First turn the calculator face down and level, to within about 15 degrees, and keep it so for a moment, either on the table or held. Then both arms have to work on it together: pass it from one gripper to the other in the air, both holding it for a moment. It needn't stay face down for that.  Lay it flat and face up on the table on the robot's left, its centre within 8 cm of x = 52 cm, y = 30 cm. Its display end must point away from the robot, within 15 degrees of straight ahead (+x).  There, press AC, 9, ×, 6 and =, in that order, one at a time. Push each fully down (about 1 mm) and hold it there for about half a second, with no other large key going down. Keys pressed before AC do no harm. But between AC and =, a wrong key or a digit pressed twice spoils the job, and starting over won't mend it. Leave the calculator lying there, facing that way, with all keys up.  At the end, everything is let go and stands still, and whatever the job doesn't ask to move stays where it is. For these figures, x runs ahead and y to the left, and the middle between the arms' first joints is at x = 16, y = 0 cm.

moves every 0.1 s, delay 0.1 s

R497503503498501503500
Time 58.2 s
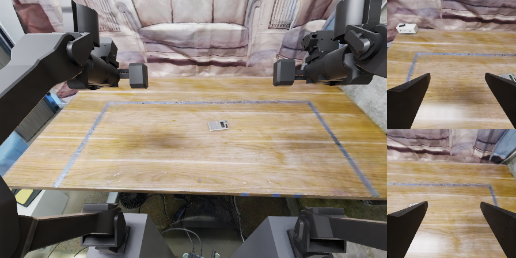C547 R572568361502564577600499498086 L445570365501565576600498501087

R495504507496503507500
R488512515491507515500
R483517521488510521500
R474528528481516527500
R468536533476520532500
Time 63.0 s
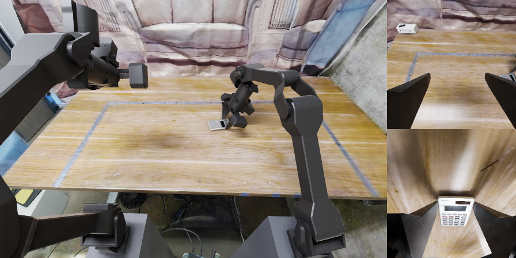C547 R529634383467594496513501401053 L445570365501565576600498501086

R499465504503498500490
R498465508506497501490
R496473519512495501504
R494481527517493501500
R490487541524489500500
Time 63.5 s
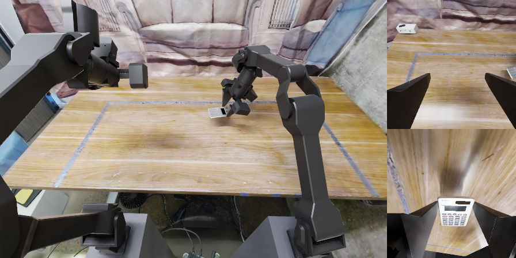C547 R528619390466594508519515403050 L445570365501565576600498501086

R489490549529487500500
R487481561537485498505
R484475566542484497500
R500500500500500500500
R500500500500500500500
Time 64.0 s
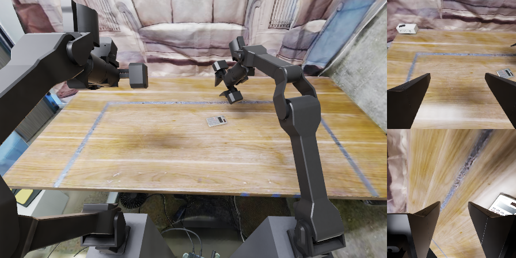C547 R522612414462581545539558428046 L445570365501565576600498501086

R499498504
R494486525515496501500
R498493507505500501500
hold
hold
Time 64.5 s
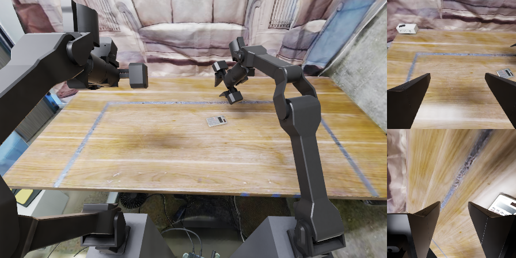C547 R523613413462582544538557427046 L445570365501565576600498501086

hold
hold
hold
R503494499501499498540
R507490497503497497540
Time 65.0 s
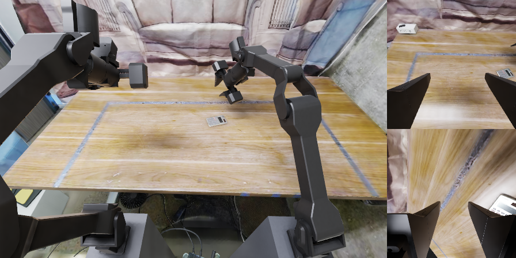C547 R523613413462582544538557427059 L445570365501565576600498501086

R515477492507494493526 L500501501
R524469488510492490505 L502501502500501500500
R534457480514489485500 L508504508498505502500
R540451473517487482500 L514506513496509503500
R544449464518485478500 L524511521494515505500
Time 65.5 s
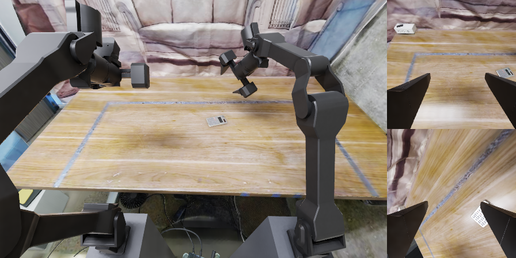C547 R536595405470579554561559447087 L447571368504567574600500495086

R545451459518485476500 L533515527493520506500
R544458453516486474500 L544524533491526508500
R543464450515487473500 L551529535490530509500
R540471447513487472500 L556536532491531508500
R538476445512488472500 L559541529491532507500
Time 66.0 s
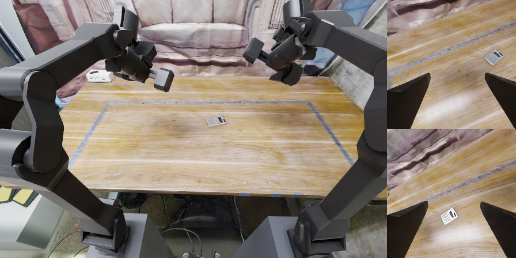C547 R559574382488571569592535481087 L470584383524579556587508451086

R531485450509490474500 L561546523492532506500
R526491456507492477500 L562549519493532506500
R519496467504494483500 L561553511493531505500
R514497476503495487500 L560554506494530504500
R507499487502497493500 L551547500495525502500
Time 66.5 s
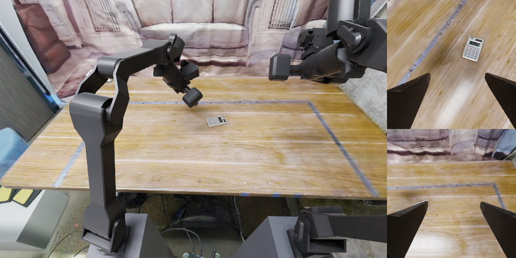C547 R571568363501565576600502497087 L500610390540588526549504413086

R502500494501499497500 L541541498496521501500
L527528497497515501500
L519520497498510500500
L510509498499505500500
L504503500
